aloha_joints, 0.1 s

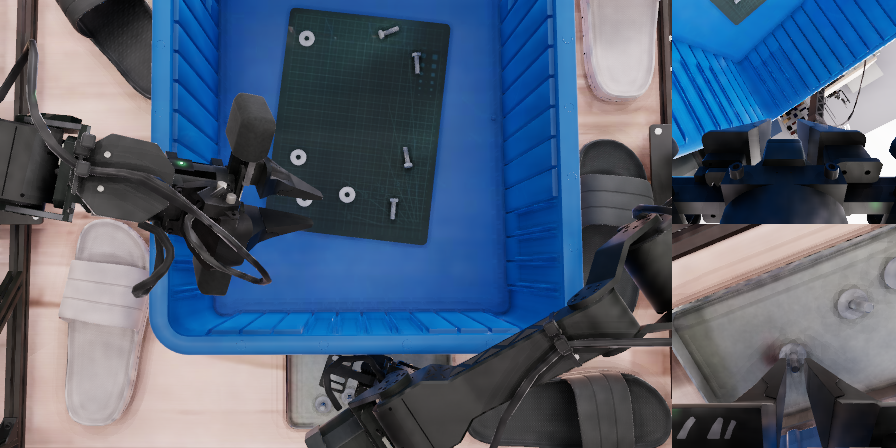R joints 33 139 116 -65 -1 -38, -263 -60 31, -5 2 -100, 33 94 0, 12. L joints -10 78 54 -3 -5 33, -62 35 246, -8 -90 -43, 79 -33 52, 27. Camera -118 -7 861, 6 2 -100, 0 -100 -2
[-0.182, 1.358, 0.947, -0.045, -0.080, 0.582, 0.34, 0.580, 2.418, 2.030, -1.135, -0.023, -0.655, 0.16]

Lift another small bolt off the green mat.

[-0.182, 1.358, 0.947, -0.045, -0.080, 0.582, 0.35, 0.580, 2.406, 2.040, -1.160, -0.018, -0.655, 0.17]
